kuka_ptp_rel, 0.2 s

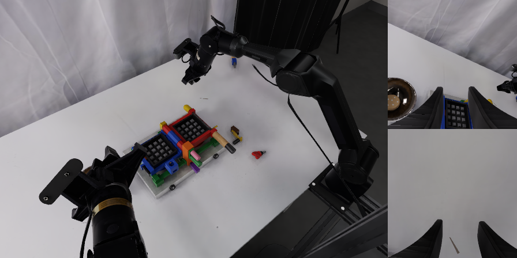R joints 4 137 -122 -4 57 -2, 563 -200 88, 41 0 -91, 24 -97 11, 38. L joints -19 49 -35 4 10 -39, 295 215 289, 91 -23 -36, -2 -86 51, 26. Camera 0 227 697, 49 -37 -79, -60 -80 0

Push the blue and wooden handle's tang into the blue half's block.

R: PTP_REL {A1 -1.76, A2 0.42, A3 0.60, A4 -1.83, A5 -1.31, A6 4.32}
R: GRIP(38.5)
L: GRIP(25.3)
